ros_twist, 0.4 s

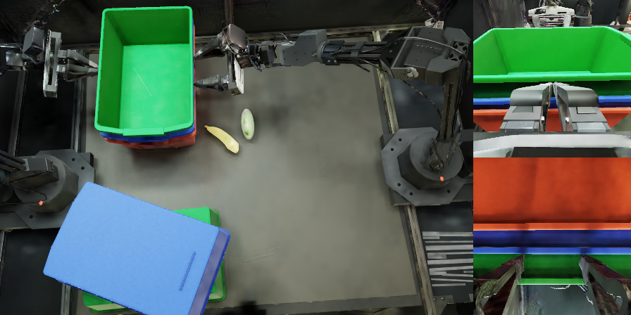R 230 85 177, 2 97 -25, -100 2 1, 63. L 237 320 197, -3 -95 -30, -100 3 -1, 0. Camera -285 9 1061, 31 -1 -95, -6 -100 -1

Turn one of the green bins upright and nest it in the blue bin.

right_twist: {linear: {x: -0.002, y: -0.027, z: 0.052}, angular: {x: -0.02, y: 0.01, z: 0.00}}
right_gripper: {position: 0.063}
left_twist: {linear: {x: -0.003, y: 0.024, z: 0.061}, angular: {x: 0.00, y: -0.01, z: 0.00}}
left_gripper: {position: 0.000}
